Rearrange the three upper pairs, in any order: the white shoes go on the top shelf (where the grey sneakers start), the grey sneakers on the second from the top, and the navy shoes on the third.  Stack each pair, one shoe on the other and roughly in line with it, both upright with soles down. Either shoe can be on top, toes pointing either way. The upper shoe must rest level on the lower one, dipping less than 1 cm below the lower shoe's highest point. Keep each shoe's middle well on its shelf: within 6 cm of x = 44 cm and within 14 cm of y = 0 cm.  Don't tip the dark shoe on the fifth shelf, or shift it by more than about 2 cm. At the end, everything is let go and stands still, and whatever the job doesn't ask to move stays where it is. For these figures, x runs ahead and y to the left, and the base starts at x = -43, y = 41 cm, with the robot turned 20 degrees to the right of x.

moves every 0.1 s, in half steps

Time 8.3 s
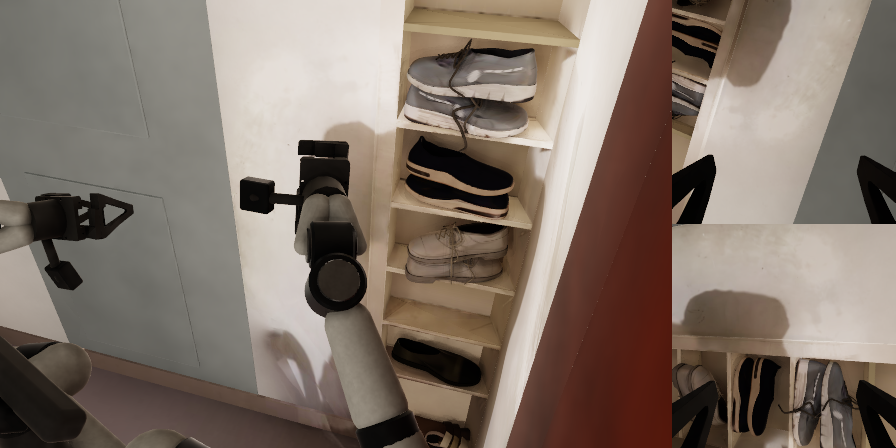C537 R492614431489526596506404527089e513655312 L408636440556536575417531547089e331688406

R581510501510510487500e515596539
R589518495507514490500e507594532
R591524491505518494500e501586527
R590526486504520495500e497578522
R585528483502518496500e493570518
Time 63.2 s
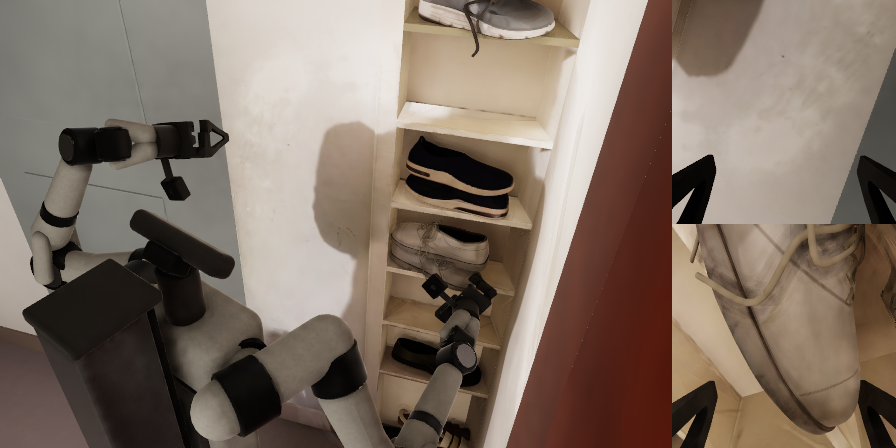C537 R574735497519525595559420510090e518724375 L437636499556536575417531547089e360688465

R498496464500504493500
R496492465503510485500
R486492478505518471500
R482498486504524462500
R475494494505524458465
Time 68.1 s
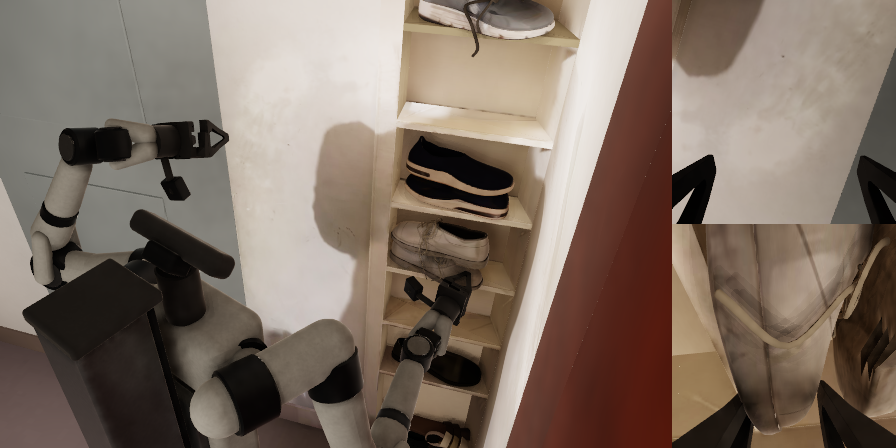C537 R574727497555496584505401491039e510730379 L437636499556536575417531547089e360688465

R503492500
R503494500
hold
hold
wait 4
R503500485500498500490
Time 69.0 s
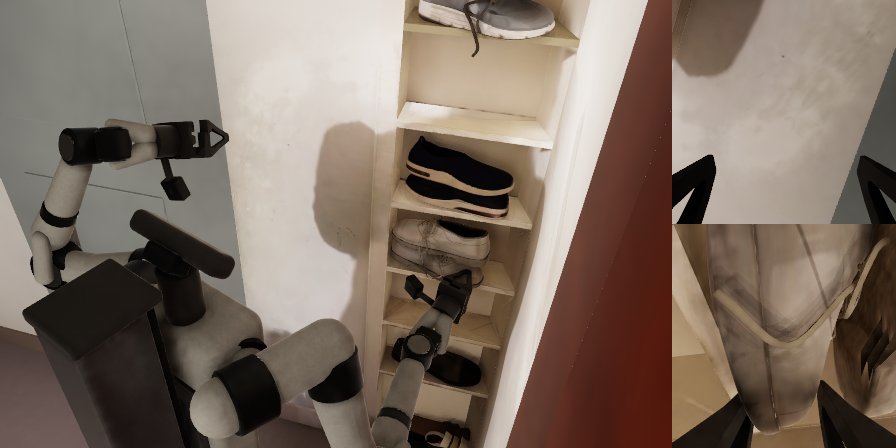C537 R575725497554494584505401490039e511730378 L437636499556536575417531547089e360688465

R504498469
R497502447498486501490
R484516434497474502490
R480514432494470502490
R478504439496470501490
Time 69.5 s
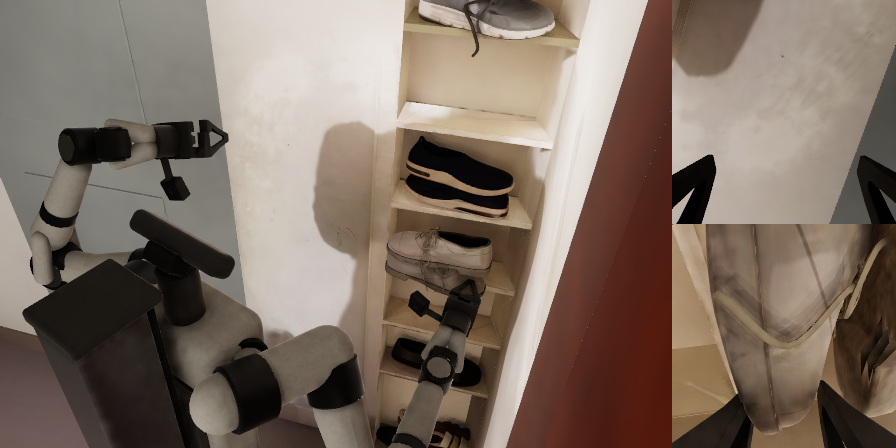C537 R573722484539493592507401490039e513727365 L437636499556536575417531547089e360688465

R484460462497480500490
R493430480497490500490
R496394495
R503382498
R507374500
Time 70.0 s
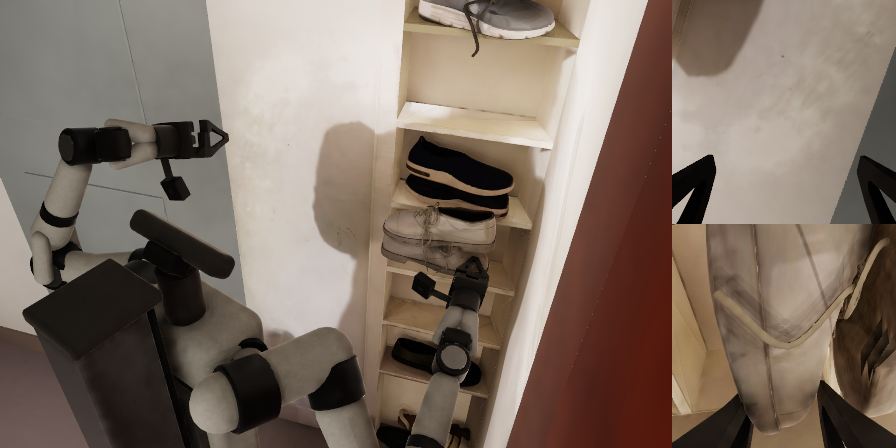C537 R571698481532494595507401491039e518722359 L437636499556536575417531547089e360688465

R506372501
R507376500
R506376498
R507374500
R507374500
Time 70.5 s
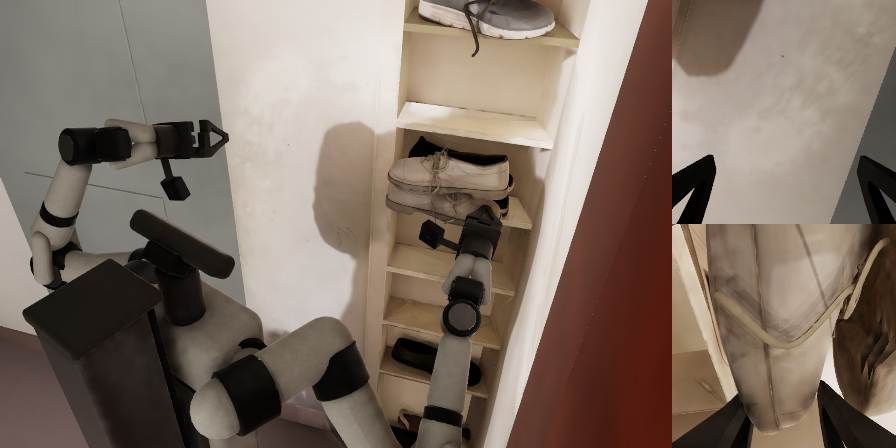C537 R572665481532494595508401491039e527714364 L437636499556536575417531547089e360688465

R509372498
R512372496
R512372499
R516374498
R517400509498510501490
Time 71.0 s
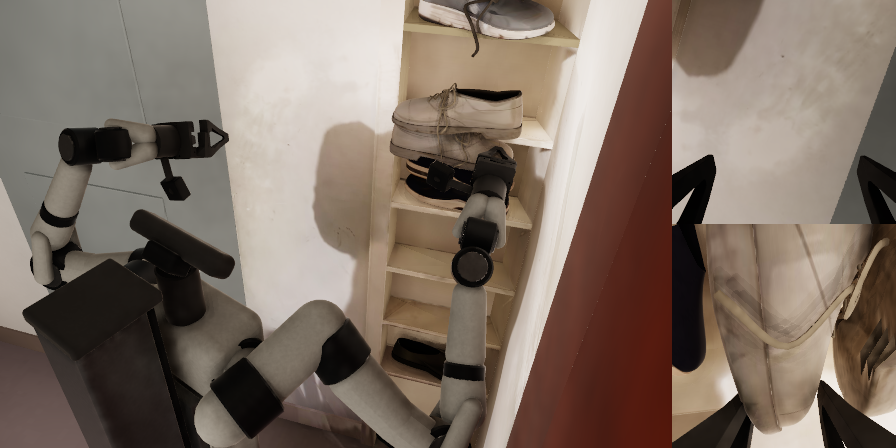C537 R573633481532493594507401490039e537700373 L437636499556536575417531547089e360688465

R520426523498516501490
R525470549496526501490e518450547
R535488559498536501490e511452557
R535498559501536502490
R529492554503534500490
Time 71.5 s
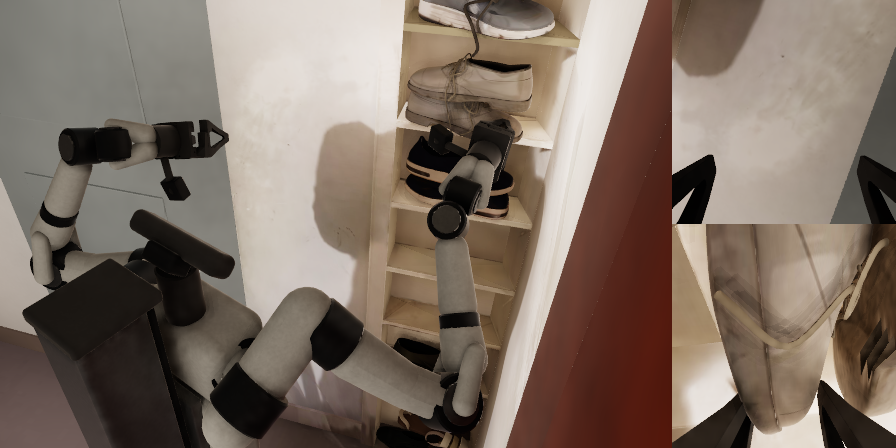C537 R578628495553496585506401492039e541687384 L437636499556536575417531547089e360688465

R520492530503524498490
R513500513503514498490
R513516500502508499490
R513532497501506502490
R514526495
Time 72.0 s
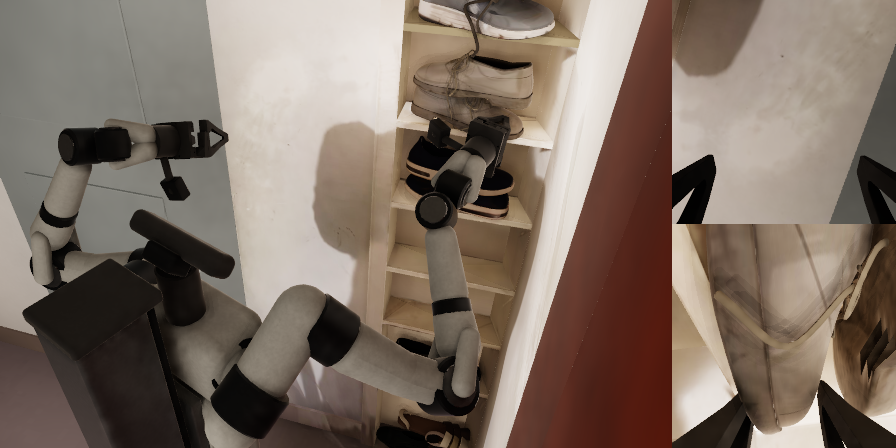C537 R579630498558494581505401490039e541685389 L437636499556536575417531547089e360688465

R509518496
R509510496500504500519
R510510497500504500519
R510510497497504500517
R510518500
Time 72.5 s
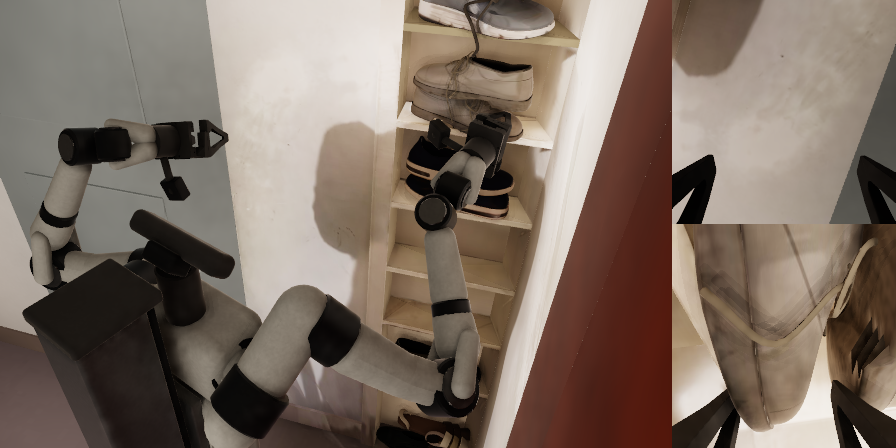C537 R579629498559492580503401488056e540686389 L437636499556536575417531547089e360688465

R508518501
R507514500
R506514501
R504510502
R503508500
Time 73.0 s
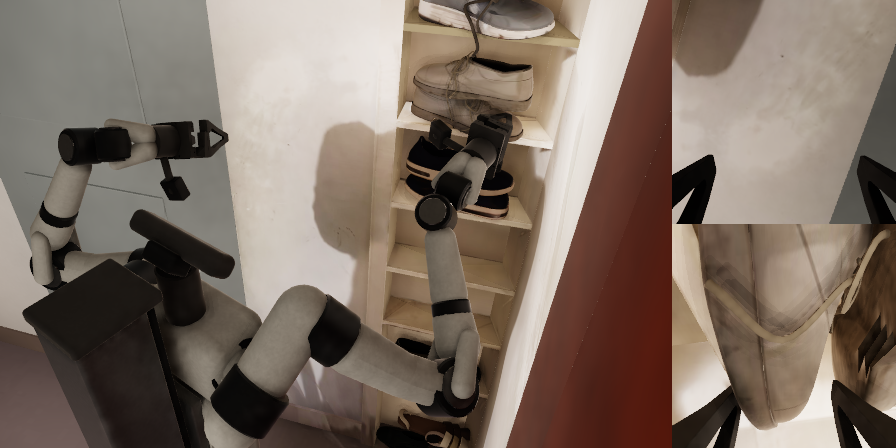C537 R580630498560493580504401489056e540686389 L437636499556536575417531547089e360688465

R500506500
hold
hold
R494502489
R486502478
R472502461
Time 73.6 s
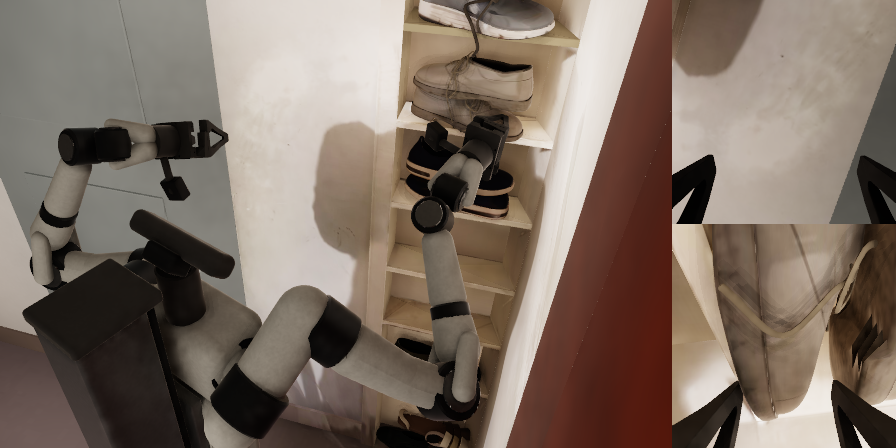C537 R577629495559493580504401489056e541687387 L437636499556536575417531547089e360688465

R469504446
R471522452
R479544463497498500500
R497584480493494500500
R510608493493492500500
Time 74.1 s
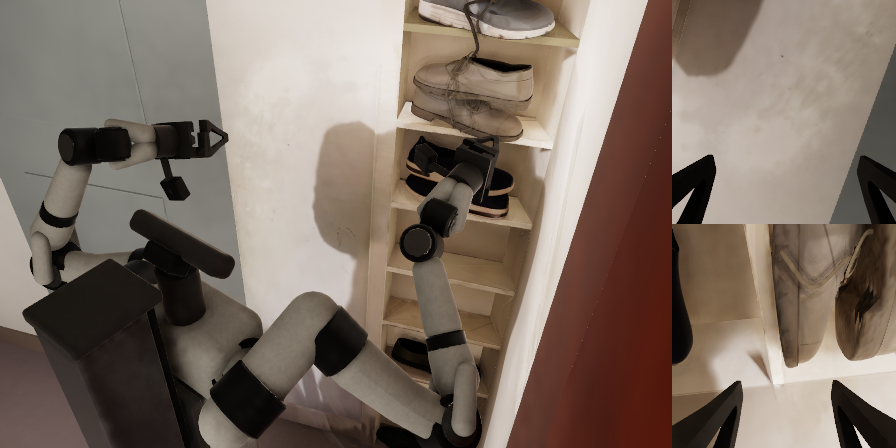C537 R572638486558493581502400490056e539694376 L437636499556536575417531547089e360688465

R510632503490490500460
R513640500490490500460
R513638497490490497464
R512636499490488497484
R517620509492490499500
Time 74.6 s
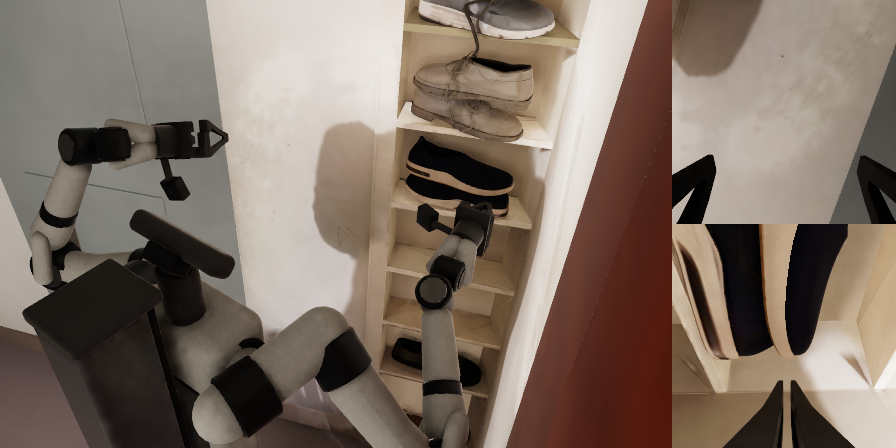C537 R576670486551499586500400498005e533706366 L437636499556536575417531547089e360688465

R521598517494492499500
R517554525
R514514527
R506492521
R497482510
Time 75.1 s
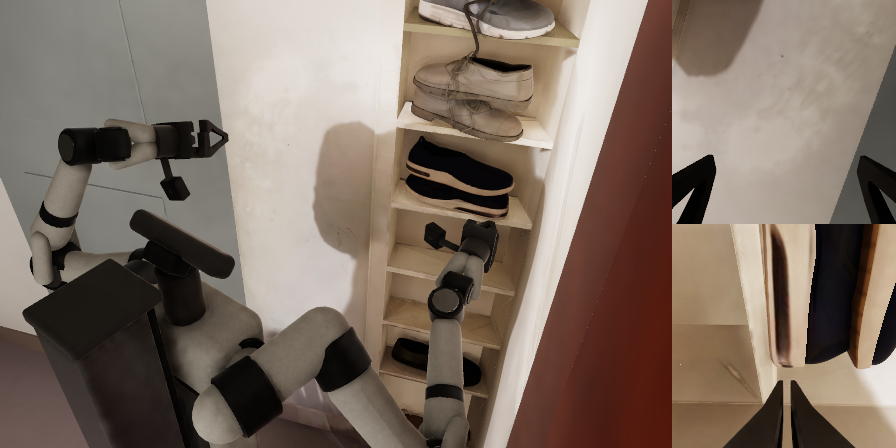C537 R580681490549502587501400502005e532707368 L437636499556536575417531547089e360688465

R495490504
R495494504
R495494504
R495494504
R497496502
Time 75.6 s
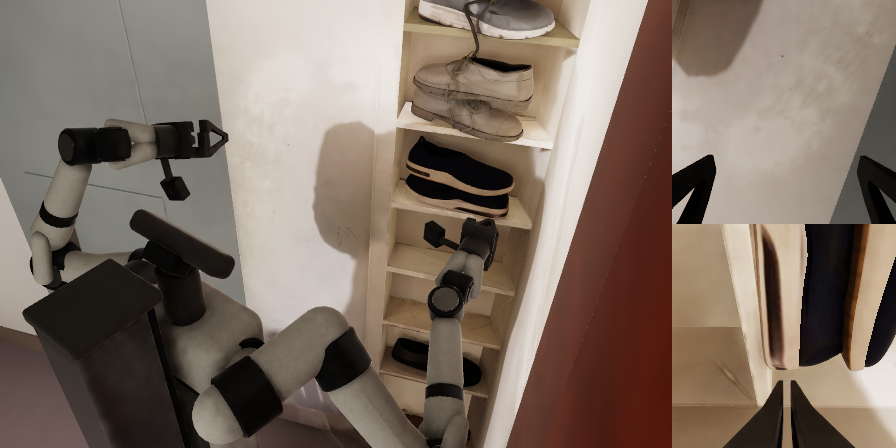C537 R580680491549501587500400501005e532707368 L437636499556536575417531547089e360688465

hold
hold
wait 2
R499502511492500503500
R497502520486500508500
R509496531489500506500
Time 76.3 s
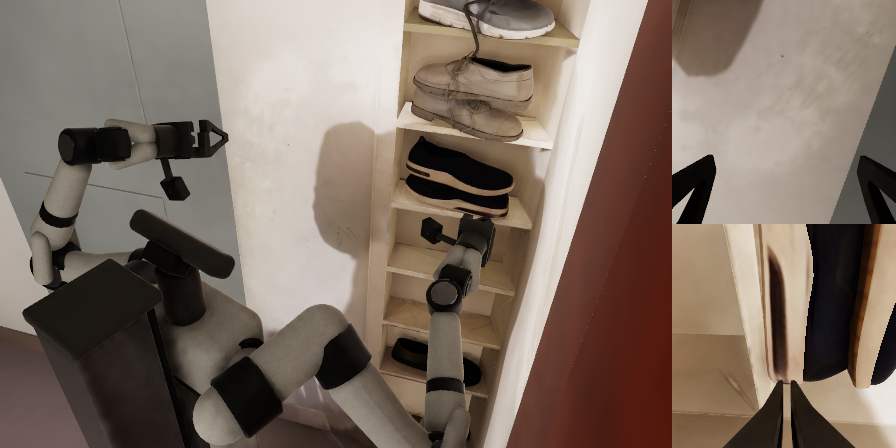C537 R579680494548506588502400506005e534705370 L437636499556536575417531547089e360688465

R524492537495502504500
R529500538
R524496537
R527496535
R527500535
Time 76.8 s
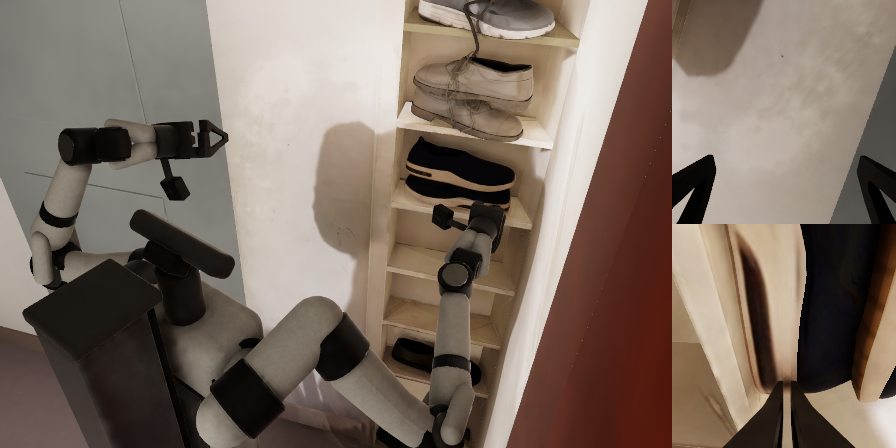C537 R586679503549509587504400508005e535702380 L437636499556536575417531547089e360688465

R524502532
R522504529
R506506501
R492506476
R469500450
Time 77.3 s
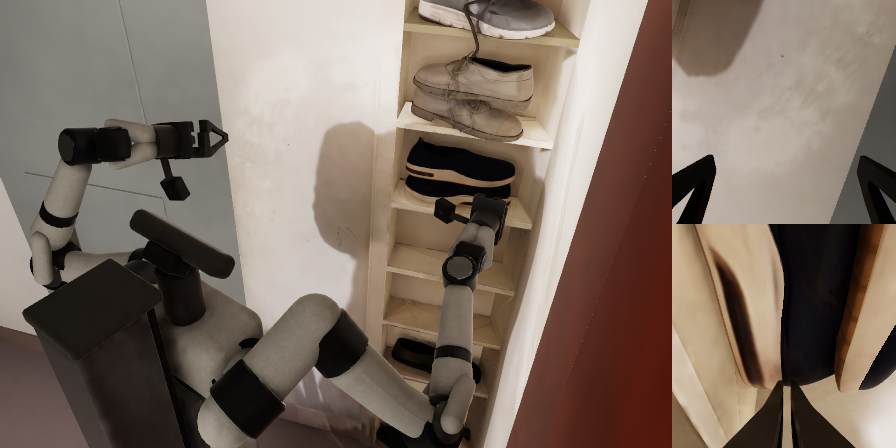C537 R586677505547506588502400506005e536701382 L437636499556536575417531547089e360688465

R468510432498502504500
R439516456494496505500
R423520486492492506500
R400510514492486506500
R387502527492484506500
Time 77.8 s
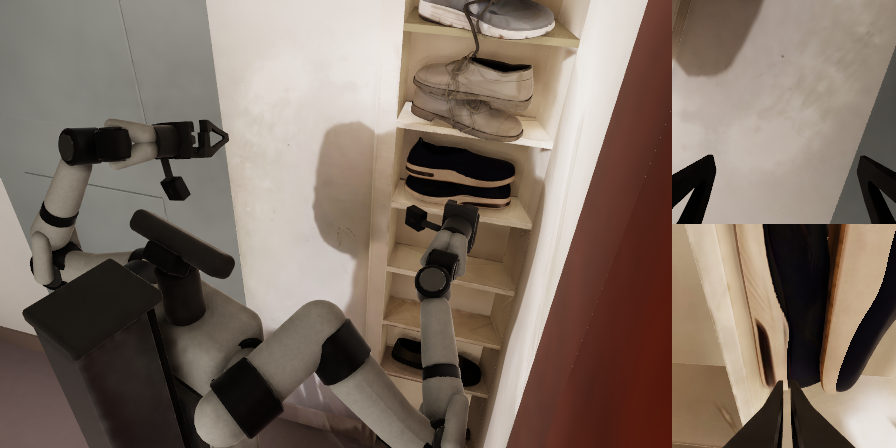C537 R566678500540512591504401511005e535703374 L437636499556536575417531547089e360688465

R383498532491482505537
R386486532494482502537
R401484528497488502525
R411490525497492502506
R439494516
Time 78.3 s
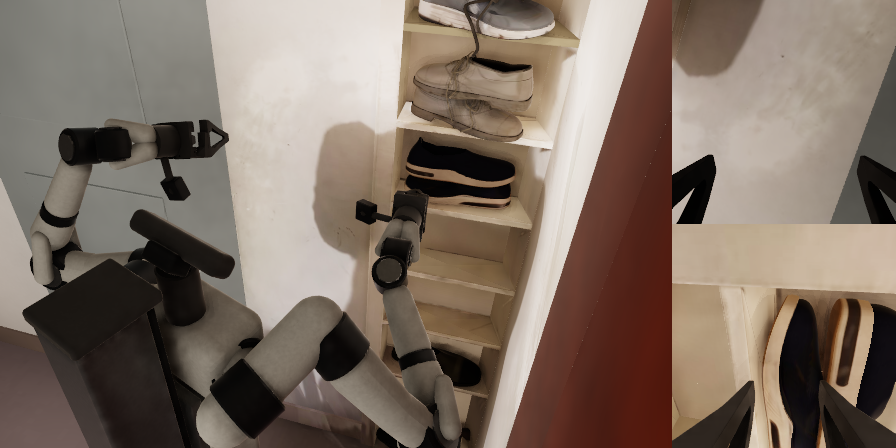C537 R540678508528517594504402517041e534703380 L437636499556536575417531547089e360688465

R460492510
R488496504
R494500502
R503502498
R503502498
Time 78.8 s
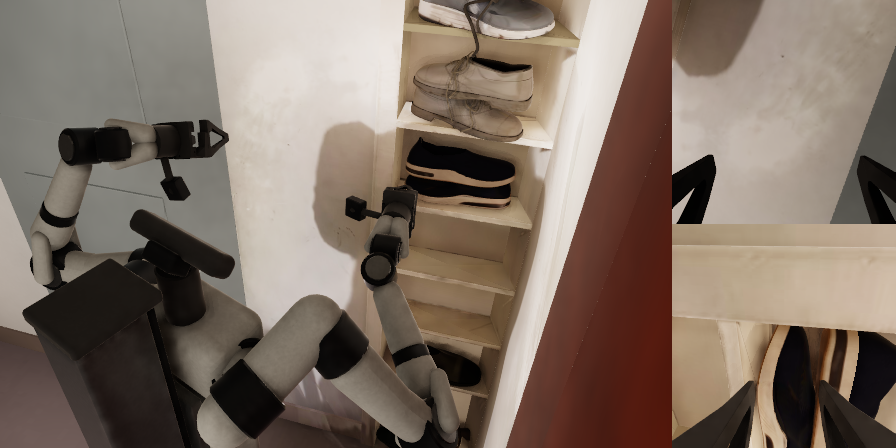C537 R536676509528517594504401516041e534703382 L437636499556536575417531547089e360688465

R503504498
R503504498
hold
hold
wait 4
R503506510
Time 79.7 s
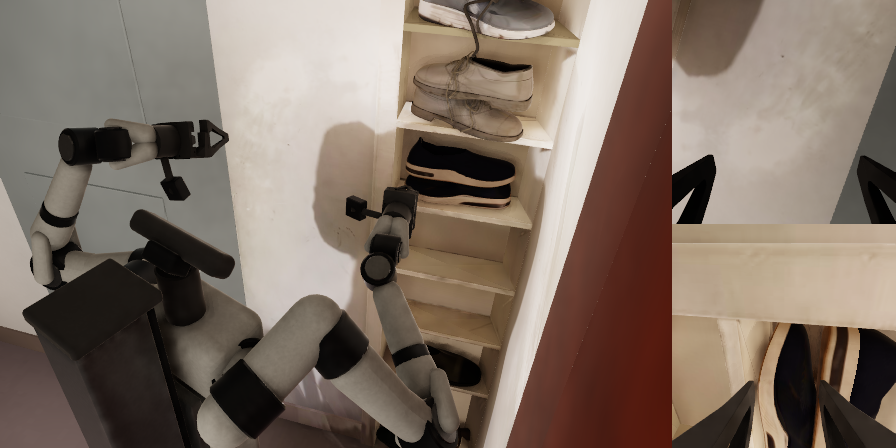C537 R537676509529517594505401516041e534703383 L437636499556536575417531547089e360688465

R505508519500498500500
R505506529
R502498532
R499494531
R498496527
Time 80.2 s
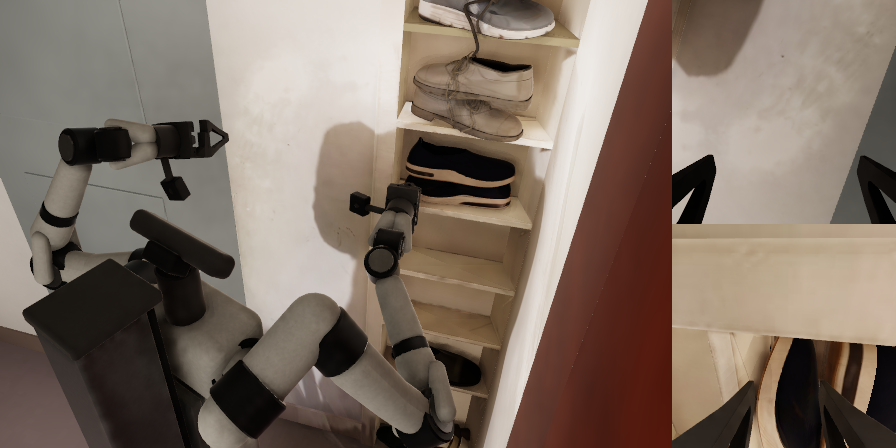C537 R539678515529518594505402517041e533703387 L437636499556536575417531547089e360688465

R500500523
R499506518
R499510518
R496512518e502494509
R499504521e503492513
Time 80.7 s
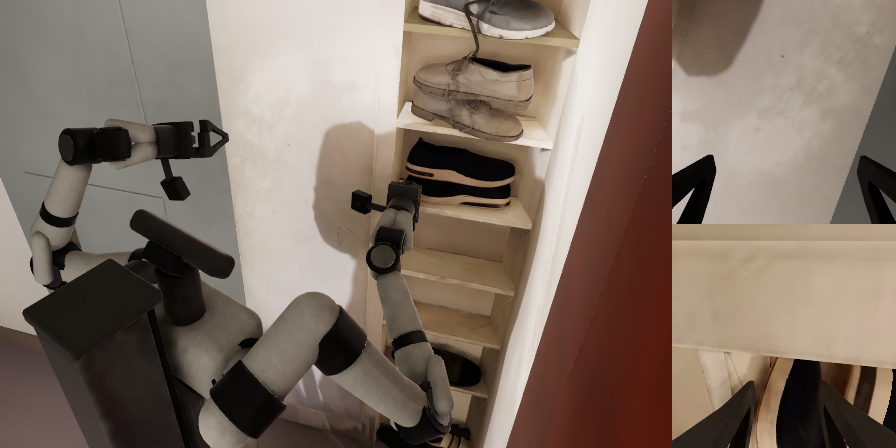C537 R540679519529517594504401516041e533703390 L437636499556536575417531547089e360688465

R502504526
R504504528
R501504527
R497500515509496498500
R496496505516496498500
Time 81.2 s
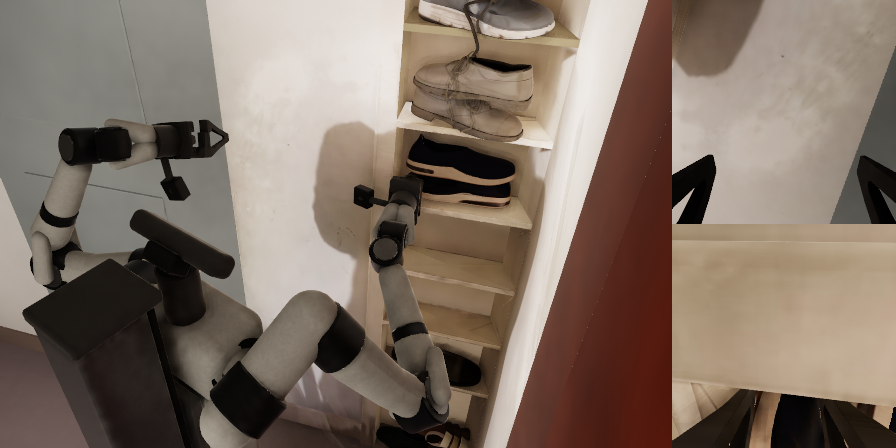C537 R541678523529513595503401513041e532702394 L437636499556536575417531547089e360688465

R498488497528496494500
R499486496538498491500
R502486496534500492500
R502488496524500495500
R503498498510500497500
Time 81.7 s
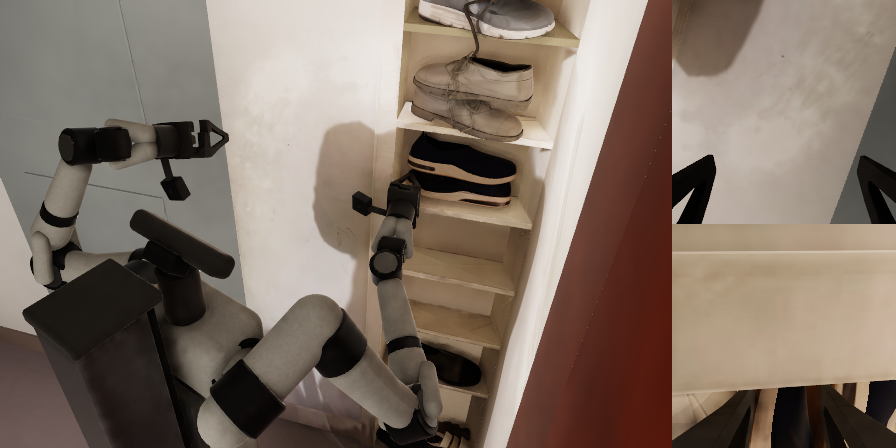C537 R540676522527490596497401490041e529708393 L437636499556536575417531547089e360688465

R504496499
R503496488
R502498473
R502498460
R503496458
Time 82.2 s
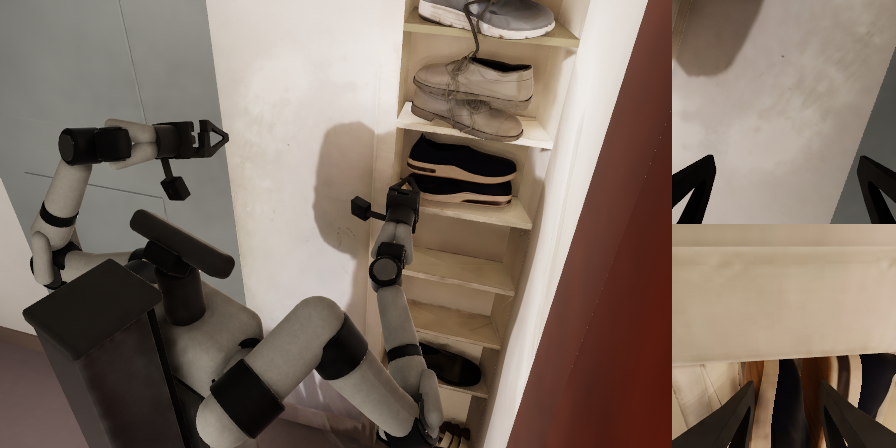C537 R539676517527488596496401489041e529710388 L437636499556536575417531547089e360688465

R504496456
R503498458
R503506458
R501516459
R504514462
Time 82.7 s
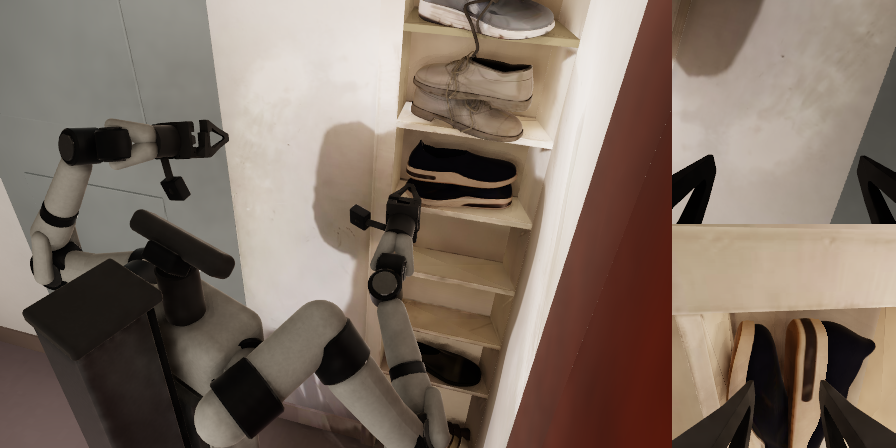C537 R539673507527486595495401487041e530710379 L437636499556536575417531547089e360688465

R504510466
R503512480
R502510493
R503520500498500501511e504496495
R500532500498500501511e501498492
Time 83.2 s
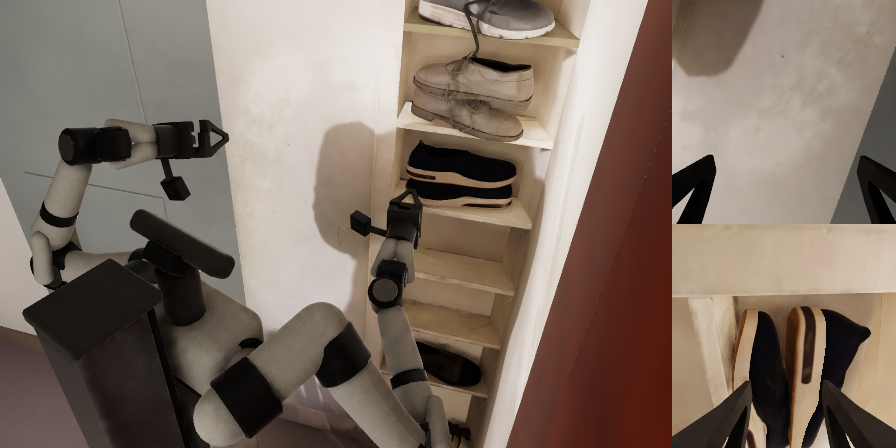C537 R539675504527487595495401488048e531709375 L437636499556536575417531547089e360688465

R503534500498498501507
R511528501499498498500
R525520509493490488500
R537510515487484477500
R541502514489488479500
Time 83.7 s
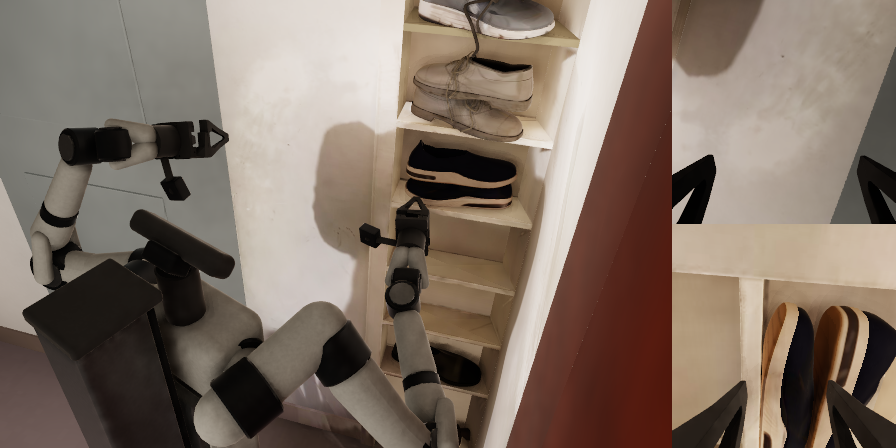C537 R544681506520491598487401494051e533706373 L437636499556536575417531547089e360688465

R527492512494490482500
R510496507498492491500
R507500502e509484498
R500500500e506490498
hold
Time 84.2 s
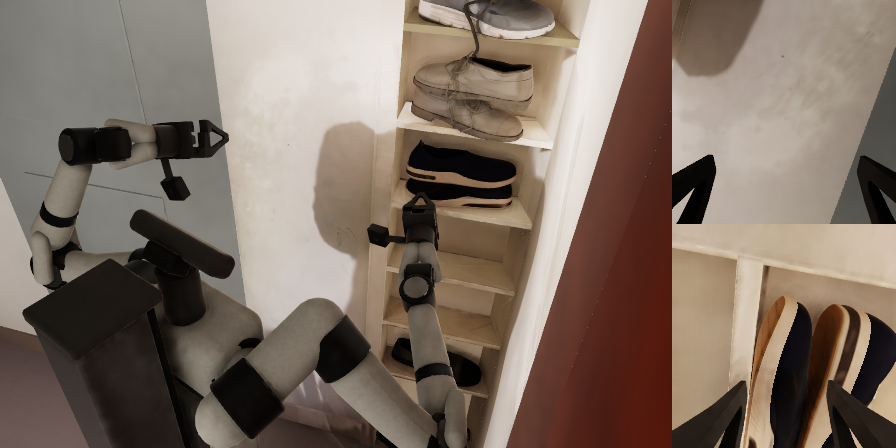C537 R546680507516492598480402495051e535701374 L437636499556536575417531547089e360688465

hold
hold
hold
hold
hold
hold
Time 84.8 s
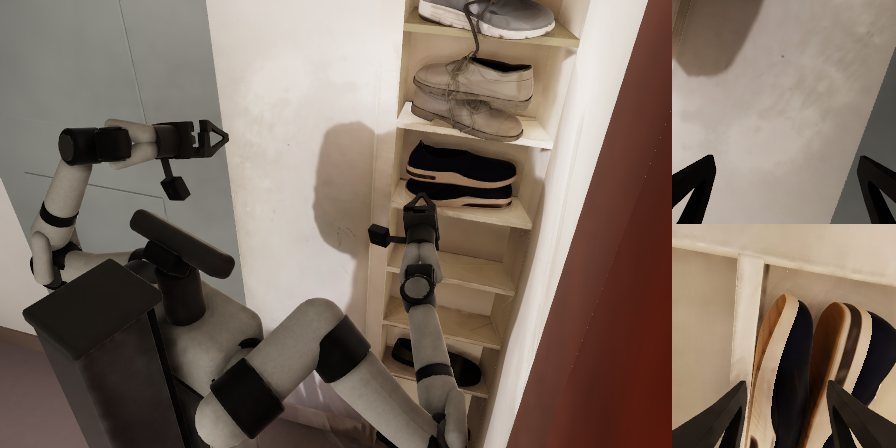C537 R546680507516491598481402495051e535701374 L437636499556536575417531547089e360688465

R492498503498506504489
R485496509498510507489
R469490516497516512493
R464480522496524518500
R457476526496526521500
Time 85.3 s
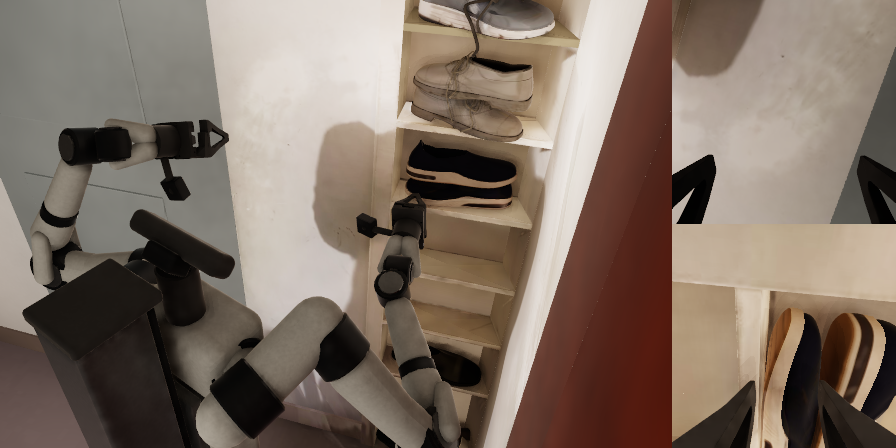C537 R542681510531500595492400502040e533704379 L437636499556536575417531547089e360688465

R458472525497526520500
R471474518500518513500
R480478513502512509500
R499490506501508504500
R498498504e502494509
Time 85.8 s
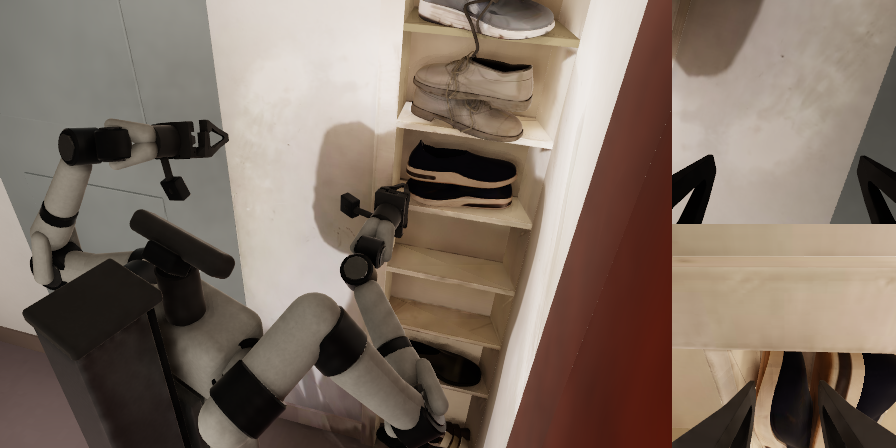C537 R536677513542504591502400504040e531705390 L437636499556536575417531547089e360688465

R503496508e503492508
R507494515
R511496517
R506494518
R504500515
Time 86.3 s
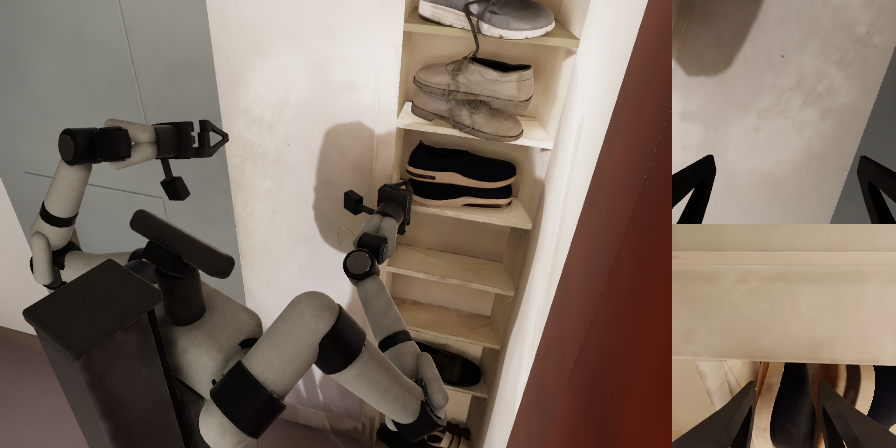C537 R538678517542505590502400505040e531704392 L437636499556536575417531547089e360688465

R503512513
R504510515
R503500518
R505496516
R505500516
